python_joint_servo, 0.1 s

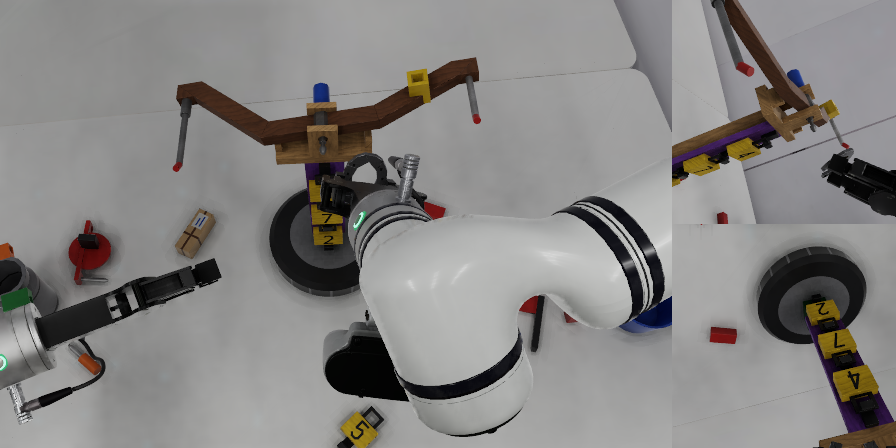R joints 78 85 -142 -122 40 101 -57, 396 -89 282, 69 0 -73, 17 97 17, 41. L joints -26 -71 158 78 157 -52 82, 331 66 269, 34 -93 -12, -31 -23 92, 22. Camera 93 -28 799, 46 -5 -89, -11 -99 0
right.servo_j([1.361, 1.491, -2.486, -2.130, 0.696, 1.768, -1.002])
right.gripper.move(0.041)
left.servo_j([-0.459, -1.237, 2.753, 1.367, 2.746, -0.904, 1.429])
left.gripper.move(0.022)

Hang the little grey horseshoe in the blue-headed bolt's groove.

right.servo_j([1.523, 1.629, -2.652, -1.974, 0.534, 1.828, -1.023])
right.gripper.move(0.034)
